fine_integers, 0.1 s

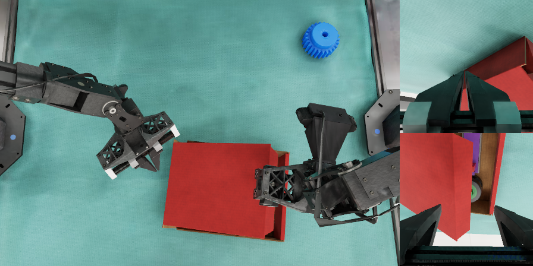R -128 -144 172, 2 18 -98, -11 -98 -18, 65. L -68 89 60, -39 -27 -88, 56 -83 1, 0. Camera -160 13 786, 22 -2 -98, -1 -100 2
-12833,-14388,17220,-29547,1716,-164,6455,-6756,8898,6044,27825,8527,-6984,0

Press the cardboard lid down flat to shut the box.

-12761,-14381,17013,-29545,1721,-181,6599,-6762,8893,6049,27823,8531,-6990,0
